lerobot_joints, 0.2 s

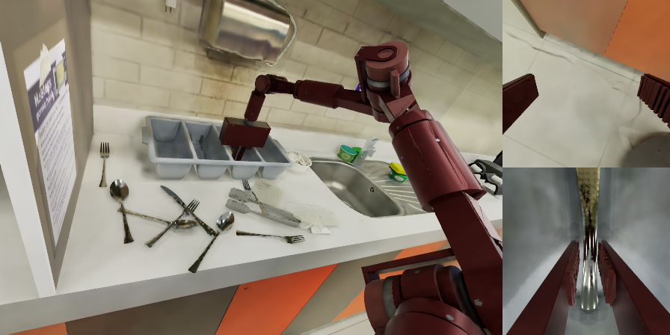R joints 50 55 -64 -46 138 72 18, 672 -657 37, 6 -4 -100, -43 -90 1, 16. L joints 74 89 -77 -82 10 45 -16, 483 391 -438, 53 -1 -85, -3 -100 0, 92. Base. Head -49 40. Camera 206 -33 491, 45 -73 -51, -70 -65 30
{"right_j1.pos": 49.8, "right_j2.pos": 55.4, "right_j3.pos": -64.0, "right_j4.pos": -46.5, "right_j5.pos": 138.4, "right_j6.pos": 72.3, "right_j7.pos": 18.1, "right_grip.pos": 17, "left_j1.pos": 73.9, "left_j2.pos": 89.4, "left_j3.pos": -77.0, "left_j4.pos": -82.4, "left_j5.pos": 9.8, "left_j6.pos": 44.8, "left_j7.pos": -16.1, "left_grip.pos": 100, "forward.pos": 0.0, "left.pos": 0.0, "turn_left.pos": 0.0, "pan.pos": -48.8, "tilt.pos": 40.0}

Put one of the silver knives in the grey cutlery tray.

{"right_j1.pos": 49.1, "right_j2.pos": 55.4, "right_j3.pos": -64.1, "right_j4.pos": -46.9, "right_j5.pos": 138.4, "right_j6.pos": 71.5, "right_j7.pos": 18.1, "right_grip.pos": 0, "left_j1.pos": 73.9, "left_j2.pos": 89.4, "left_j3.pos": -77.0, "left_j4.pos": -82.4, "left_j5.pos": 9.8, "left_j6.pos": 44.8, "left_j7.pos": -16.1, "left_grip.pos": 100, "forward.pos": 0.0, "left.pos": 0.0, "turn_left.pos": 0.0, "pan.pos": -48.7, "tilt.pos": 40.0}
